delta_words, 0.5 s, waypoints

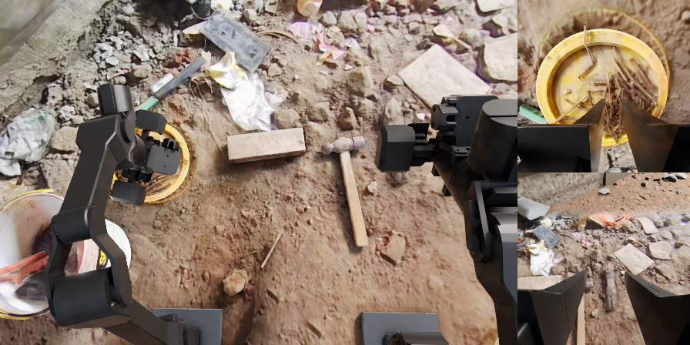R 213 535 220, 0 64 77, 100 0 -1, 44. L -298 782 246, -10 99 11, -24 9 -97, 17. Camera 836, -7 96 27, 100 7 0

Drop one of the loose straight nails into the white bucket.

R tipaway 0 close 1 L down 19 away 2 tipaway 0 close 7
